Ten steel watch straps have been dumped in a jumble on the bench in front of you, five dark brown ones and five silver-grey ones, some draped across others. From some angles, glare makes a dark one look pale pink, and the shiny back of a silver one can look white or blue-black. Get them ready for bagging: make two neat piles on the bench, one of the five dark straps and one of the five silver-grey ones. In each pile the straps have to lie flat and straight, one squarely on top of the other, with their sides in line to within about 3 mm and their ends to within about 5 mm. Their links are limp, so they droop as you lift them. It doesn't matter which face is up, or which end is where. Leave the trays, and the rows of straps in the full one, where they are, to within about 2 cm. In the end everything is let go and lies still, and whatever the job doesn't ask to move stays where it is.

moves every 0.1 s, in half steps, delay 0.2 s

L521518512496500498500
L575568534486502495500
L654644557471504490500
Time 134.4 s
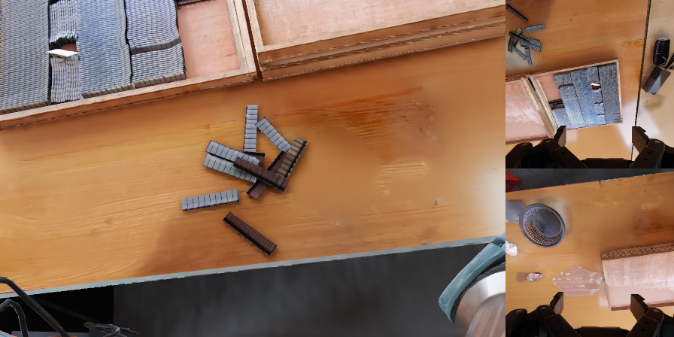C566 R596579341501588548400500502088 L413580347501589546400500503088

L644634552473504492500
L709702547461506491500
L664660530468504493500
L716720506458504497500
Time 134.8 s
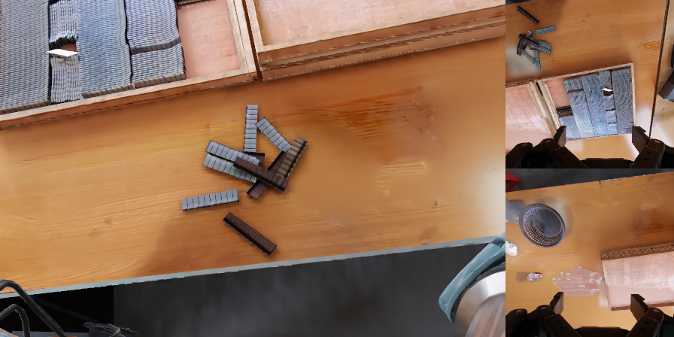C566 R596579341501588548400500502088 L428594354505593536400503504088

L667672496468502499500
L704724461457502505500
L654672460467500505500
L668706430463500509500
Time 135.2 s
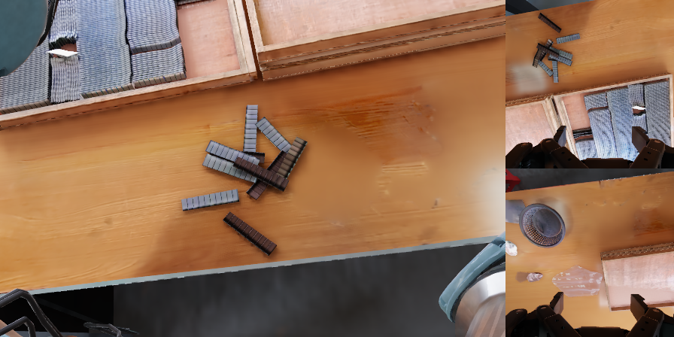C566 R596579341501588548400500502088 L451617355507597522400506505088

L623656440471500508500
L621666422471500510500
L596640428477500510500
L569604443483500509500
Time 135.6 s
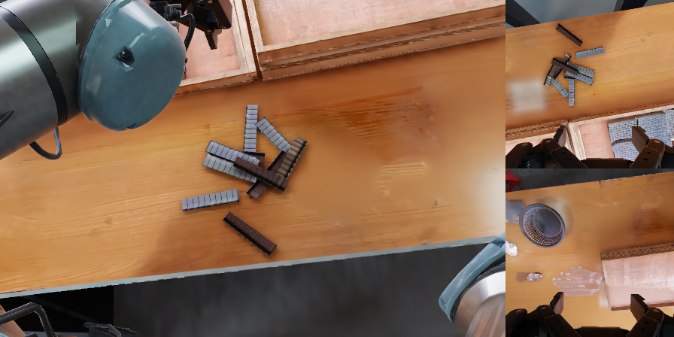C566 R596579341501588548400500502088 L470639348503600507400503504088

L541568461490500505500
L522538478494500503500
L511518489
L504508494
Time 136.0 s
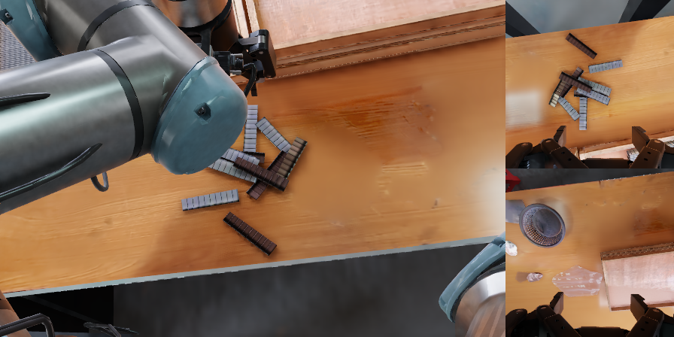C566 R596579341501588548400500502088 L478651342500600501400500504088

L502504496
hold
hold
hold
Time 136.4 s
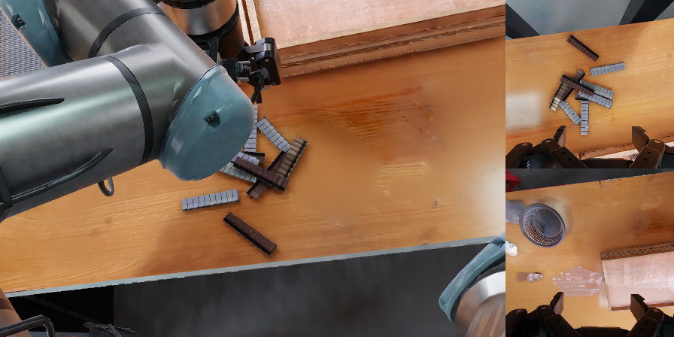C566 R596579341501588548400500502088 L478652341500600500400500504088

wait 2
L500500500500498500500
L504504494500494500500
L507508485500488500500
L512514473500480500500
L517520459500472500500
L520526447500464500500
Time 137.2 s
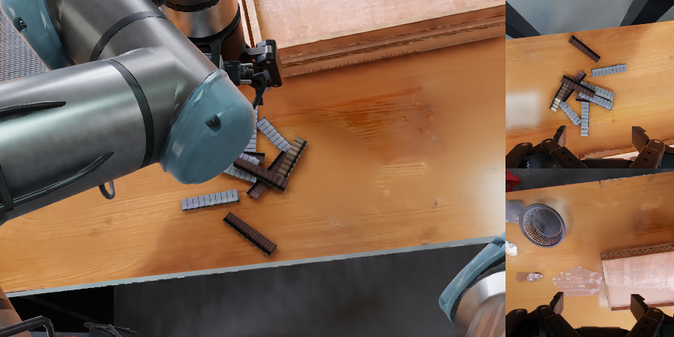C566 R596579341501588548400500502088 L479653340500600500400500501088

L523532438500456500500
L524536430500450500500
L524540422500446500500
L523542418500442500500
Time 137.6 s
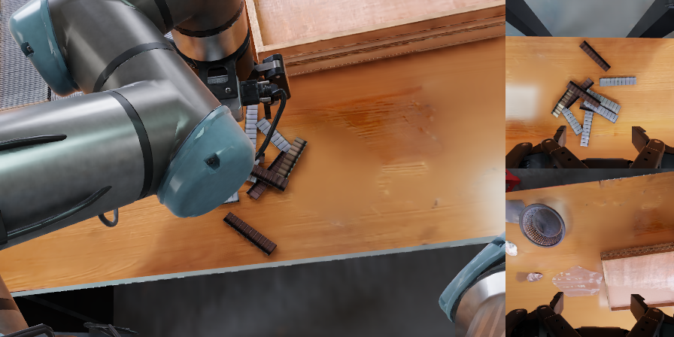C566 R596579341501588548400500502088 L481656334500600500401500488088

L519544413500440500500
L515546413500438500500
L511546413500438500500
L507544416500440500500
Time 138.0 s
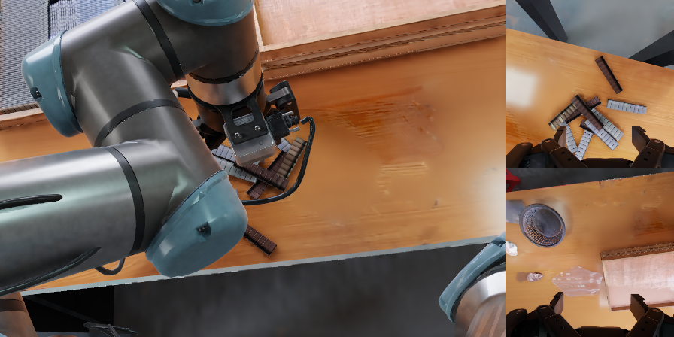C566 R596579341501588548400500502088 L484661325500600500406499465088

L505544420502442500500
L502540426502444500500
L500538432502448500500
L497534440500454500500
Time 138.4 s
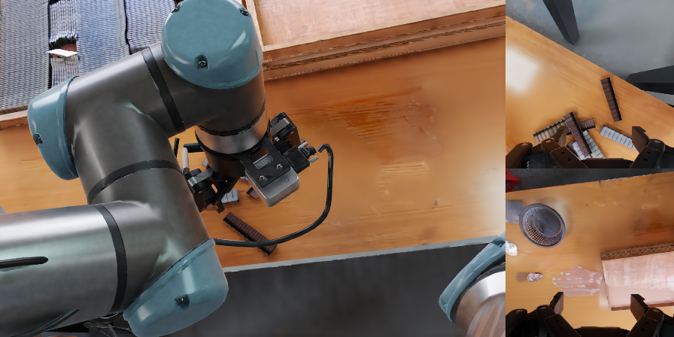C566 R596579341501588548400500502088 L485667313500600500420499440088

L494528449500460500500
L495522459500468500500
L496516470500476498500
L497510482500484498500
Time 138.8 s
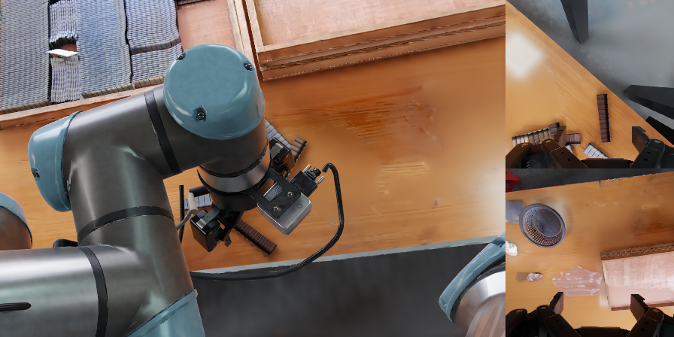C566 R596579341501588548400500502088 L484671307499600500432500427088

L499506490500492498500
L500502494
hold
hold
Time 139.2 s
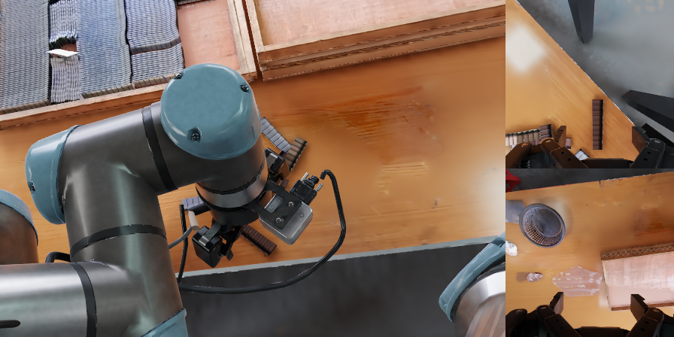C566 R596579341501588548400500502088 L484673304500600500438500422088

hold
hold
hold
L498502502500500502460
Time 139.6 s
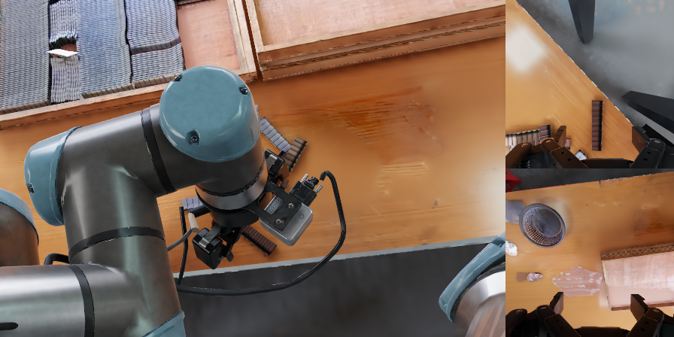C566 R596579341501588548400500502088 L484673304500600500438500422088

L498504502500500502460
L498504502500500502460
L498506502
L500506502500500500460
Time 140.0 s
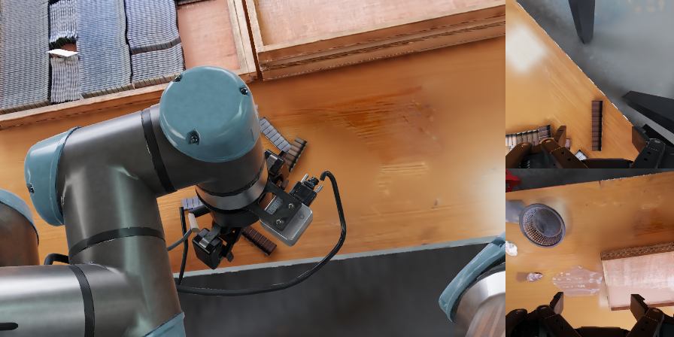C566 R596579341501588548400500502088 L484673304500600500438500422084

L500508502500500500463
L500508502500500500479
L498510502500500500479
L498510502500500500483
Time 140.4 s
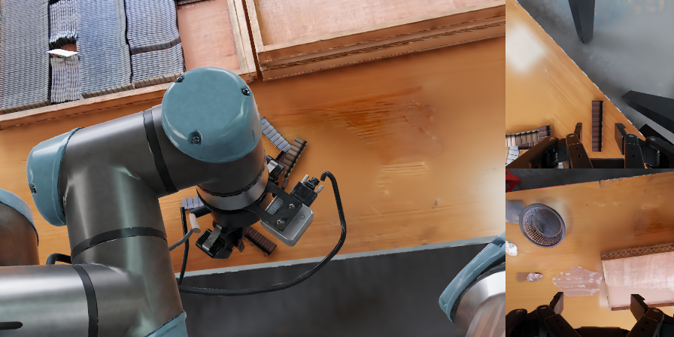C566 R596579341501588548400500502088 L484673304500600500438500422046

L498510502500500500494
L500510500
L500510500
L500510500
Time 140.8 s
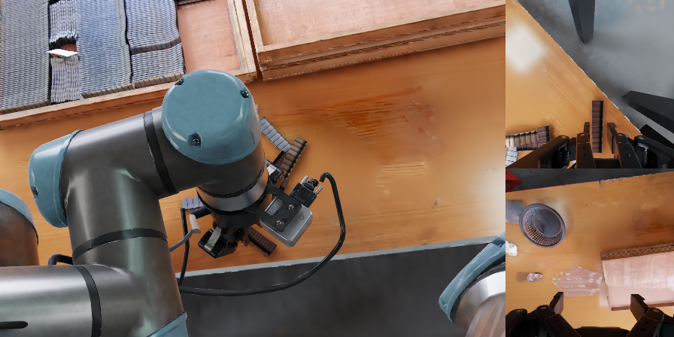C566 R596579341501588548400500502088 L484674304500600500438500421027

L498508500
L498508500
L498508500
L500510500
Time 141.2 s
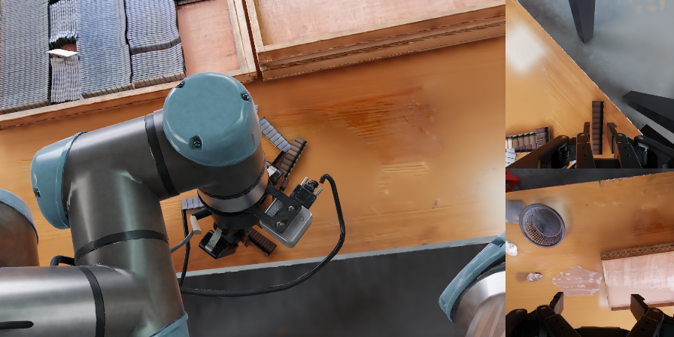C566 R596579341501588548400500502088 L484675304500600500438500421027

L500510500
L500510500
L500510500
L500510500
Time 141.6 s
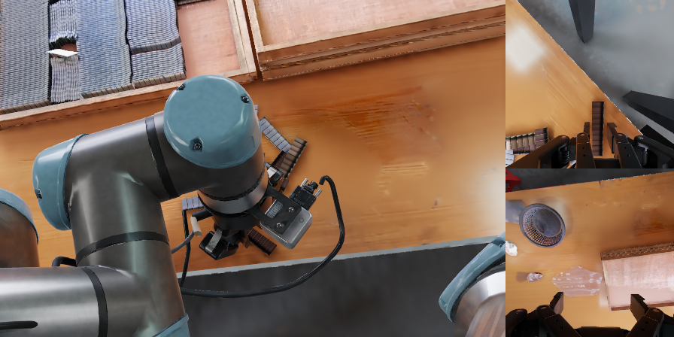C566 R596579341501588548400500502088 L484676304500600500438500422027

L498508500
L498508500
L498508500
L500508500
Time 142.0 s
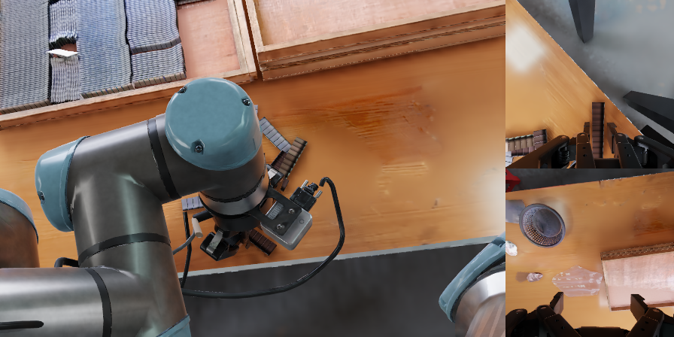C566 R596579341501588548400500502088 L484677304500600500438500422027

L500506500
L500506502
L500506500
L498506500
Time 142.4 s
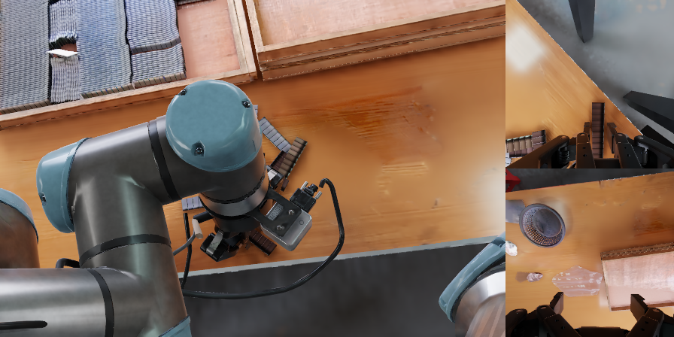C566 R596579341501588548400500502088 L484678304500600500438500422027

L498504500
L498504500
L498504500
L500504502
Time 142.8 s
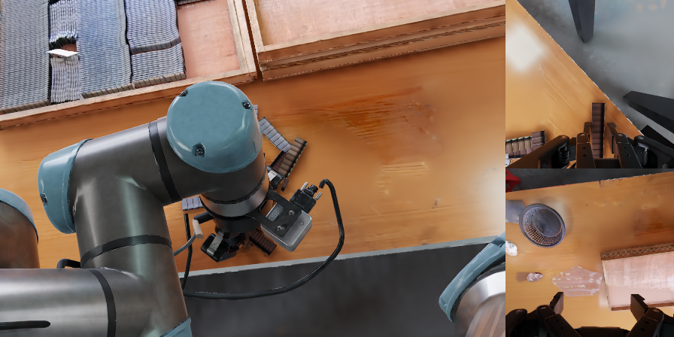C566 R596579341501588548400500502088 L484678304500600500438500422027

L500504502
hold
L500502500
L500502500
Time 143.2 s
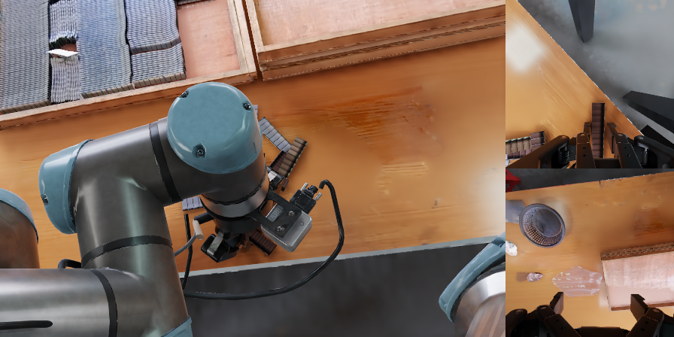C566 R596579341501588548400500502088 L484679304500600500438500421027

L500500500
hold
L500498500
L498496500
L498494500
L498492500
L500492500
L502494500
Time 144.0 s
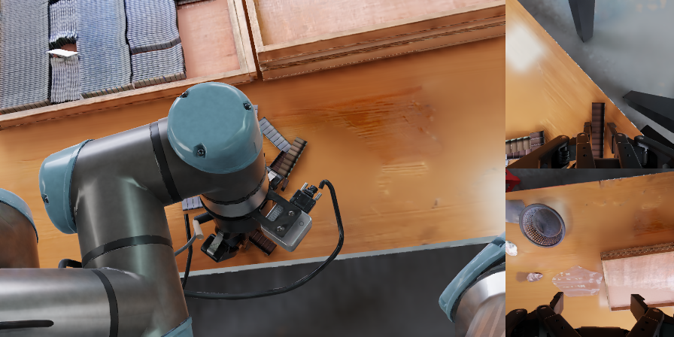C566 R596579341501588548400500502088 L484679304500600500438500421027

L502496500
L502496500
L502498500
L502502500
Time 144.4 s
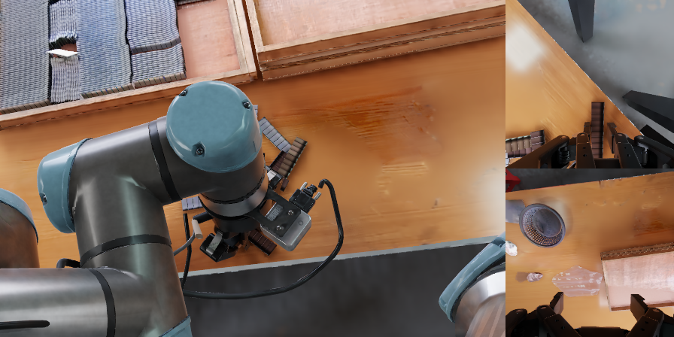C566 R596579341501588548400500502088 L484678304500600500438500421027

hold
L502504500
hold
hold
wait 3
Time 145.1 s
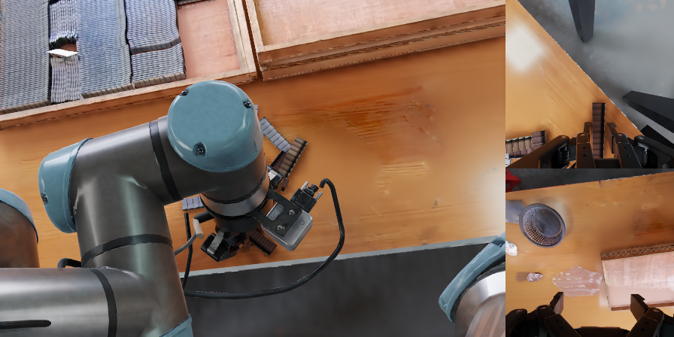C566 R596579341501588548400500502088 L484678304500600500438500422027

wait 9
L500500500500500500482
L500500500500500500482
L500500500500500500482
hold
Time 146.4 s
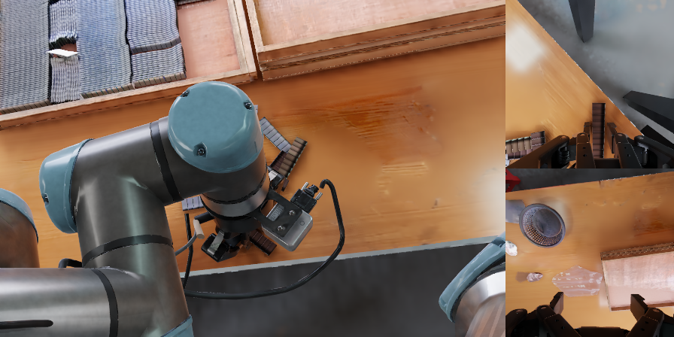C566 R596579341501588548400500502088 L484679304500600500438500421027

L500456500500500500490
L500412500500500500491
L502414500500500500491
L502430500
